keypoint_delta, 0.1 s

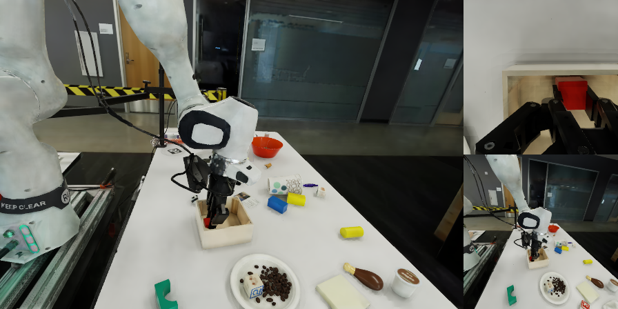R -20 433 499, -17 98 -5, -29 -1 96, 28. Camera 463, 4 40 91, 100 -9 0

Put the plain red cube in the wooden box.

R502501501491500526507500473
